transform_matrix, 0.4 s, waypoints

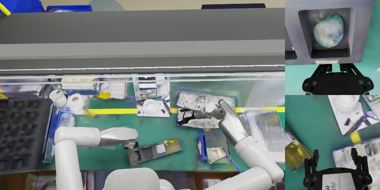R 446 -260 180, 24 52 -82, 91 -41 0, 69. L 322 42 14, 0 -1 -100, -17 99 -1, 14. Camera 49 -35 1315, 44 -1 -90, -7 -100 -2
right matrix: 0.338 0.911 0.236 0.446 0.747 -0.412 0.522 -0.260 0.573 0.000 -0.819 0.180; gripper: 0.069
left matrix: -0.986 -0.166 0.003 0.322 -0.166 0.986 -0.007 0.042 -0.002 -0.008 -1.000 0.014; gripper: 0.014

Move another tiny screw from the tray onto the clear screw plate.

right matrix: 0.337 0.911 0.236 0.446 0.747 -0.412 0.522 -0.260 0.573 0.000 -0.820 0.180
left matrix: -0.986 -0.169 -0.003 0.322 -0.169 0.986 -0.002 0.043 0.003 -0.001 -1.000 0.004; gripper: 0.007
